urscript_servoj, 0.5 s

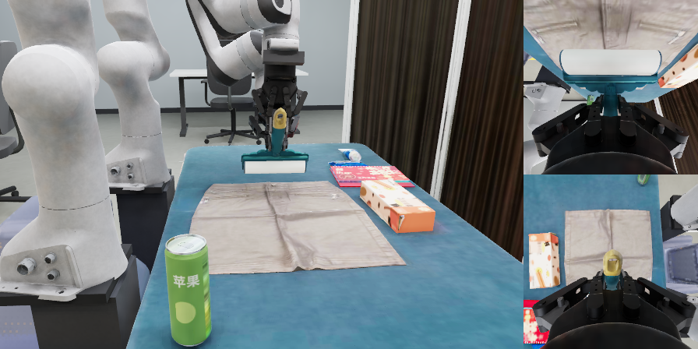R joints 12 3 31 -127 -14 115 95, 371 43 210, -4 -30 -95, -100 -1 4, 29. L joints -19 -6 15 -156 -72 126 -82, 369 74 160, 2 -79 -61, 100 3 0, 27. Camera 285 -919 408, 5 95 -31, 100 -5 0
servoj([0.2175, 0.0526, 0.5435, -2.2164, -0.2413, 2.0091, 1.6607]) # right
rq_move(168) # right
servoj([-0.3345, -0.0981, 0.2627, -2.7226, -1.2601, 2.2002, -1.4329]) # left
rq_move(175) # left

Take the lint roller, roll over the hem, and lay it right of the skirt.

servoj([0.2127, 0.0477, 0.5402, -2.2429, -0.2293, 2.0456, 1.6600]) # right
rq_move(254) # right
servoj([-0.3335, -0.1015, 0.2663, -2.7219, -1.2593, 2.2001, -1.4316]) # left
rq_move(255) # left
